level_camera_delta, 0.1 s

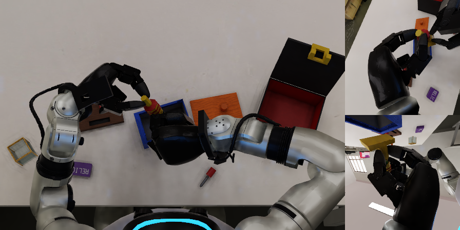R -22 774 261, -35 52 78, -77 31 -55, 11, tips 6 76 128, 5 95 124, -40 44 61. L -64 715 289, 89 31 -33, -31 -9 -95, 9, tips -1 -79 128, 0 -92 130, -41 -42 56. Camera 874, -1 94 34, 100 1 0

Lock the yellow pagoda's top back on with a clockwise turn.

R498496501501500503489t500500500i500501500 L501510500499499502491i500500500
